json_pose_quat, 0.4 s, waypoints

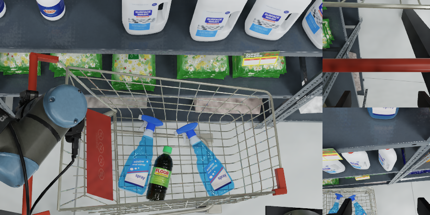R 376 -458 117, 45 0 -89, 0 -100 0, 88. L 216 263 -291, 2 46 -89, -99 -8 -6, 88. Camera -3 1 717, 28 -6 -96, 6 -99 8
{"right": {"position": [0.376, -0.458, 0.117], "rotation": [0.001, -0.973, 0.003, -0.229], "gripper": 0.088}, "left": {"position": [0.216, 0.263, -0.291], "rotation": [0.181, -0.719, 0.654, 0.150], "gripper": 0.088}}

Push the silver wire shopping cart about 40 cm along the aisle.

{"left": {"position": [0.218, 0.273, -0.339], "rotation": [0.181, -0.718, 0.654, 0.152]}}
